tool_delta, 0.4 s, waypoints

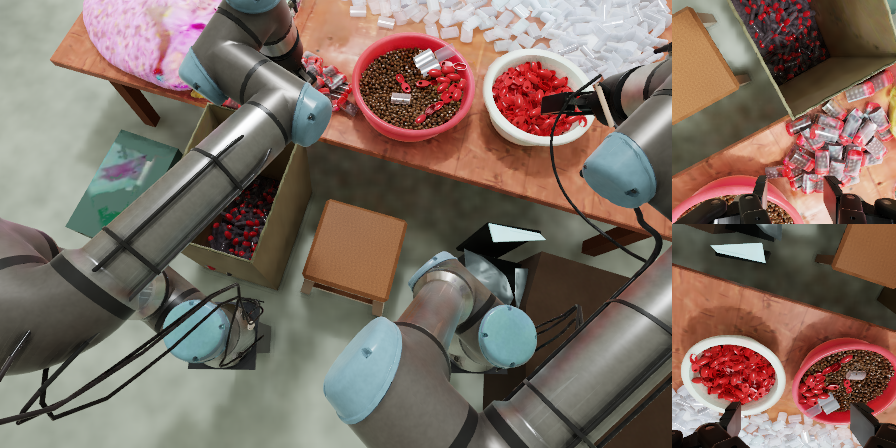R 414 573 398, 1 88 48, -100 0 1, 88. L -79 678 545, 10 95 28, -71 -13 70, 50. Camera 999, 1 95 31, 100 -1 0

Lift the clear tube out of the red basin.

L387443597511509545501
